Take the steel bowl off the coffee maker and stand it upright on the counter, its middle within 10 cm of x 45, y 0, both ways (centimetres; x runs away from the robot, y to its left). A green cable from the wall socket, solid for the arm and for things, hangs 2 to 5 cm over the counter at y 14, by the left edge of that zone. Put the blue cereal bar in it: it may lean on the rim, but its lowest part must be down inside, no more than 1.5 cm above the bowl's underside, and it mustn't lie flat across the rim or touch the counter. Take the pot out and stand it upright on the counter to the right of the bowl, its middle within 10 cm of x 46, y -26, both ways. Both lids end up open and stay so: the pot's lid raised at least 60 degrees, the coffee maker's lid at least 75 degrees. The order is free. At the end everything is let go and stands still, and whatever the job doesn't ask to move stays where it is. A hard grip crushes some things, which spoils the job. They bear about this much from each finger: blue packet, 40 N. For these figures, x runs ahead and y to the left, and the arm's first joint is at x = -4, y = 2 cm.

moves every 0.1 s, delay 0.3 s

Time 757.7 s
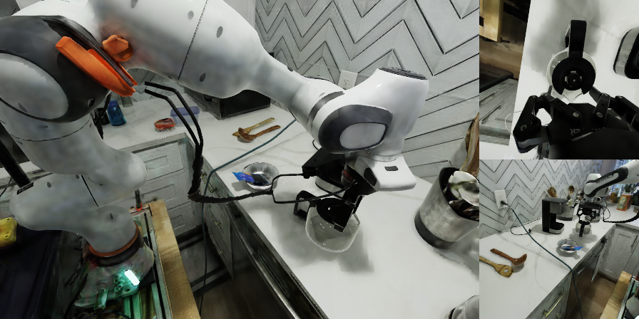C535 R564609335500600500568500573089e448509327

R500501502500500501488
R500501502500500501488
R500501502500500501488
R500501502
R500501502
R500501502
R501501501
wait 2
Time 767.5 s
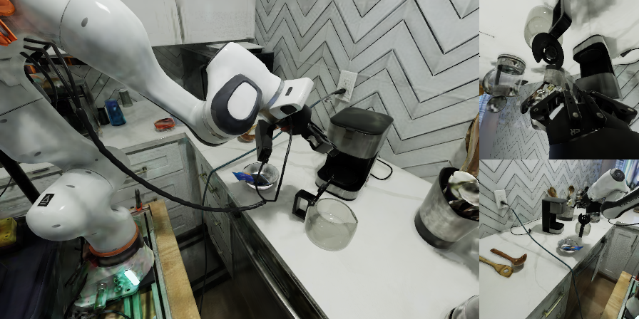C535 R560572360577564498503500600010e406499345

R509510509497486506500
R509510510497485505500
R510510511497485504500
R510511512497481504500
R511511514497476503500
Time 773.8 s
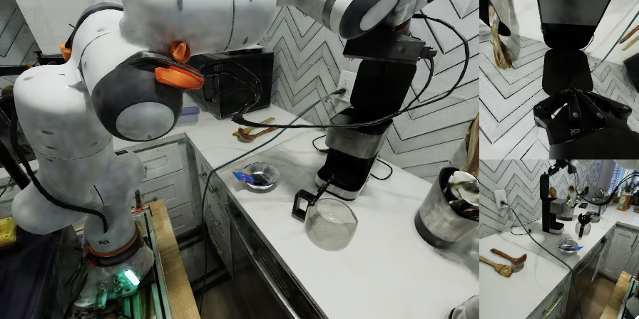C535 R602532406550569552427500569000e461516331

hold
hold
hold
R491498492499500499525
R483497483499500499525
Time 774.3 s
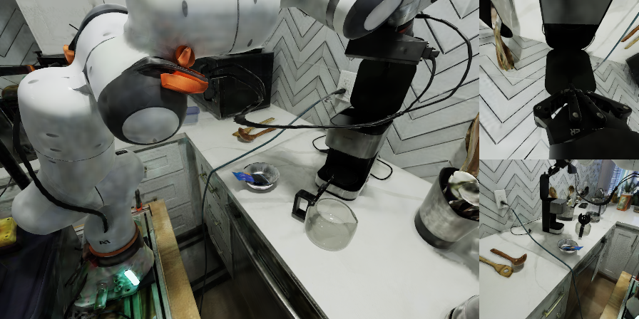C535 R604532405550569552429499570000e462517330

R474496475499500500540
R470499470499500500540
R469503472498500500540
R472507477497500500532
R479511486497500499522
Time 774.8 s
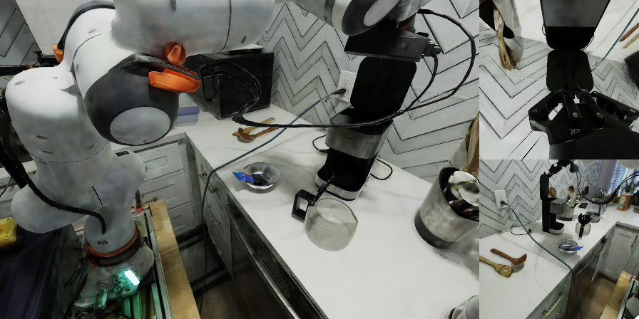C535 R601529401550569553429498570027e459515328

R482512490497499499537
R485512491498499499527
R487510491498500499525
R488509491498500499517
R489509492498500499508
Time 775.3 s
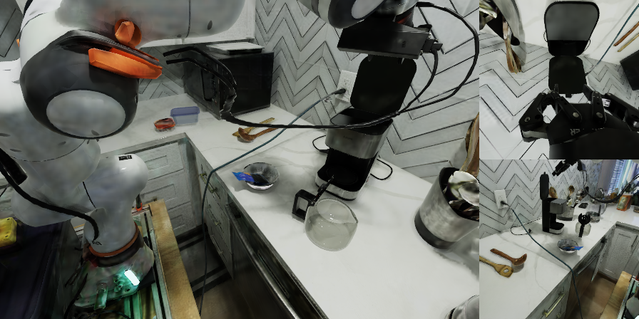C535 R593527394550569552429498570068e450511324

R489509492
R490510492
R492511494
R494511496
R495512499
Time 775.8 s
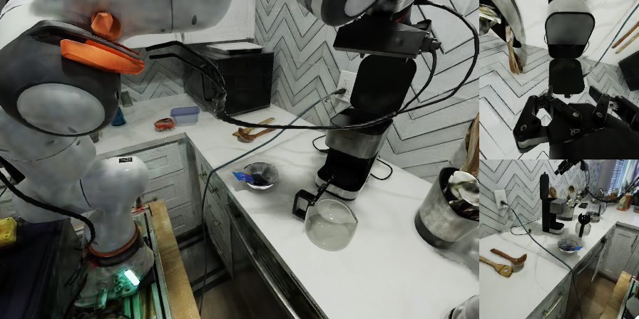C535 R590526391550569552429499570089e447509322

R496511500
R496511500
R497510499
R498509499
R499506499
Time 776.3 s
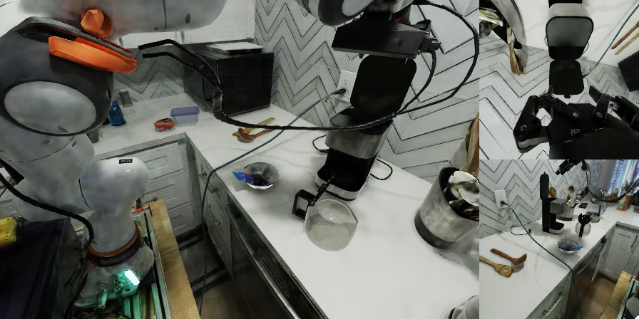C535 R589527390550570552429499570089e445508322

R499503500
hold
hold
R501498500
R501498500
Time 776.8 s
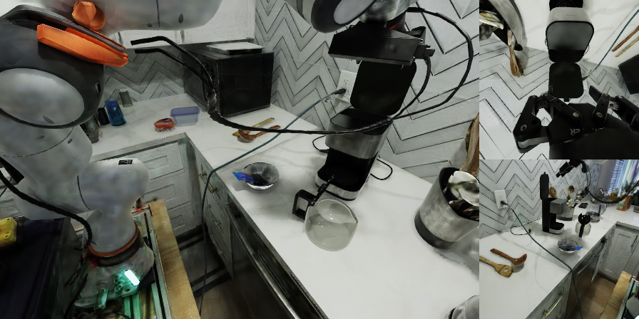C535 R588529390550570551429500570089e443507323

hold
hold
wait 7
R499500502
R499500502
hold
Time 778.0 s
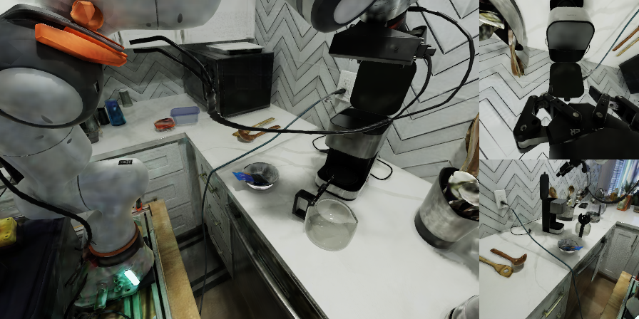C535 R589529389551570551429500570089e443507323

hold
hold
hold
hold
hold
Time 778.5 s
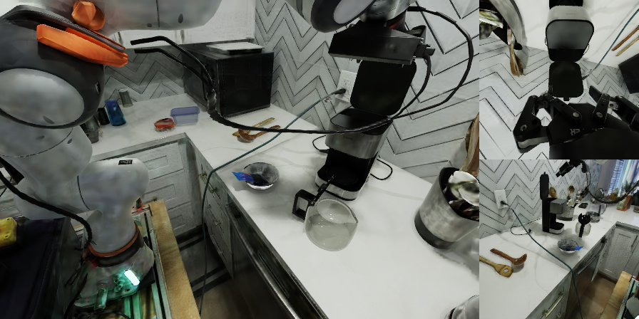C535 R588529390550570551429500570089e443507323

hold
hold
hold
hold
hold
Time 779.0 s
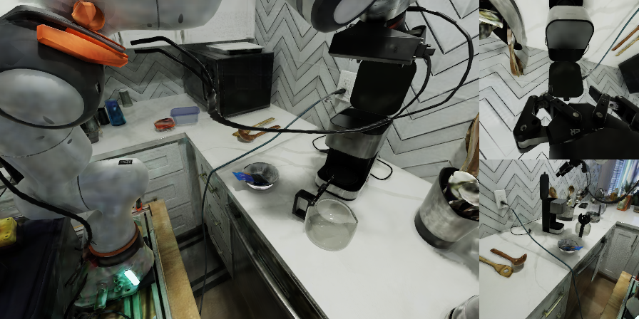C535 R588529390550569551429500570089e443507323

hold
hold
hold
hold
hold
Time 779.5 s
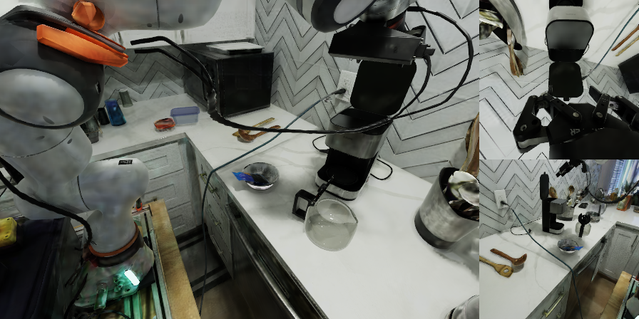C535 R588529390550570551429500570089e443507323

done
